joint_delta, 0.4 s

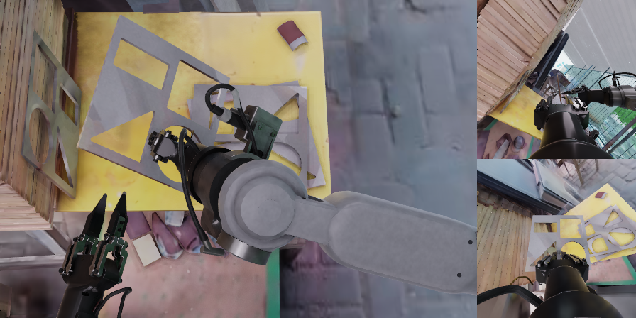R joints -8 54 -41 117 130 9 60, 488 73 217, 55 48 -69, -16 -74 -65, 14. L joints 104 -72 -20 -128 -49 -7 1, 393 129 230, 97 -26 -3, -17 -73 66, 41. Camera 134 -30 1069, 35 -2 -94, -4 -100 0

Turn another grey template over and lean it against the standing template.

R482514523510491519502486 L480511516510477486497499
